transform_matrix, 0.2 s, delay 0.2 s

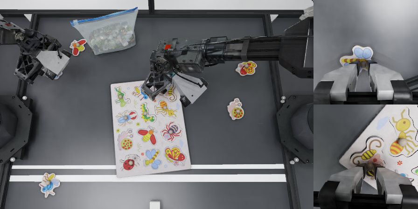R 134 -34 23, -2 -1 -100, -73 68 1, 11. L 195 342 16, -2 1 -100, -88 48 2, 11. Camera -130 -13 704, 29 1 -96, 0 -100 -1
right matrix: -0.682 -0.731 -0.021 0.134 -0.731 0.682 -0.014 -0.034 0.025 0.006 -1.000 0.023; gripper: 0.011
left matrix: -0.476 -0.879 -0.015 0.195 -0.880 0.476 0.013 0.342 -0.004 0.020 -1.000 0.016; gripper: 0.011

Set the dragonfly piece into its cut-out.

right matrix: -0.680 -0.733 -0.008 0.137 -0.733 0.680 0.017 -0.026 -0.007 0.017 -1.000 0.037; gripper: 0.000
left matrix: -0.472 -0.881 -0.030 0.191 -0.882 0.472 0.019 0.343 -0.003 0.036 -0.999 0.013; gripper: 0.000
